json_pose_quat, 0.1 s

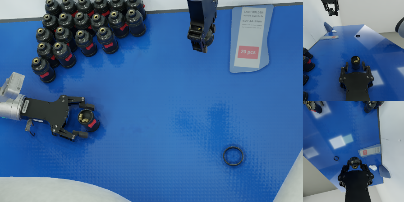R 465 -121 185, 0 0 -100, 96 -28 0, 39. L 364 153 20, -6 -95 -31, -100 6 0, 58. Camera 5 -202 861, 42 22 -88, 10 -98 -19
{"right": {"position": [0.465, -0.121, 0.185], "rotation": [0.000, 0.800, 0.600, 0.001], "gripper": 0.039}, "left": {"position": [0.364, 0.153, 0.020], "rotation": [0.430, 0.554, -0.589, 0.401], "gripper": 0.058}}

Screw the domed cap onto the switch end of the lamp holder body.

{"right": {"position": [0.465, -0.122, 0.184], "rotation": [0.000, 0.799, 0.601, 0.001], "gripper": 0.000}, "left": {"position": [0.362, 0.146, 0.017], "rotation": [0.431, 0.554, -0.590, 0.399]}}
